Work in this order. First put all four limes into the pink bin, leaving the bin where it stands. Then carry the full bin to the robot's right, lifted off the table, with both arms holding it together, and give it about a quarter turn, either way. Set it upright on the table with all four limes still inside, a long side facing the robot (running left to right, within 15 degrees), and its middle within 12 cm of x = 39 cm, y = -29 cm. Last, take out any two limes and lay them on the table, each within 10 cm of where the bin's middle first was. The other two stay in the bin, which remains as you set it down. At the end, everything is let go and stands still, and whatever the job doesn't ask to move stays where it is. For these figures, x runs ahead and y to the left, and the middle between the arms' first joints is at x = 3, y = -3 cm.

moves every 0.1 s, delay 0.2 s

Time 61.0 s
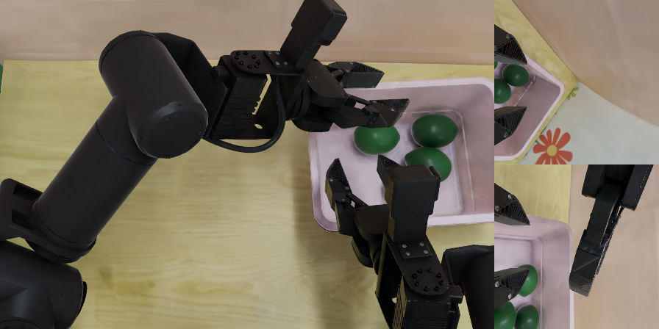C578 R537693293489566575599506510054e592684196 L546686313581554522547460421054e439668250

R532493502499501502500 L491490491494488509500e507496507
R528494504 L494493494496492507500
R527496504500503501500 L495499494495491508500
R530496503499502503500 L495504494494488511500e496490510
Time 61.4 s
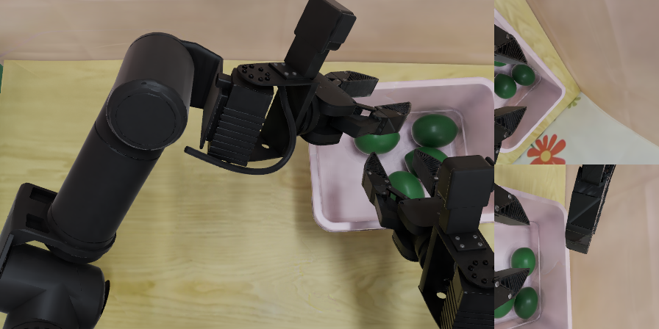C578 R547691294488566574599509509054e598681194 L544681310575560527558459429054e444670250

R538497504500503501500 L499513493493488513500e494488511
R537498504501503501500 L498521495495488515500
R532500503501503501500 L504527495496489512500
R529500503501503500500 L507533497497490509500e507501501
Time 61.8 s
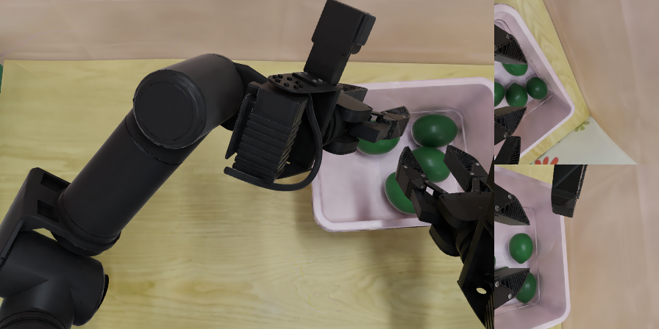C578 R558689296486566574599513507054e605677190 L541684308557575534577466446054e444667253

R518500502 L504524498498494505500e496495504
R514501502 L502523501499495505500
R512501502501501500500 L503529504500493505500
R510501502 L504523499500496503500e499499501
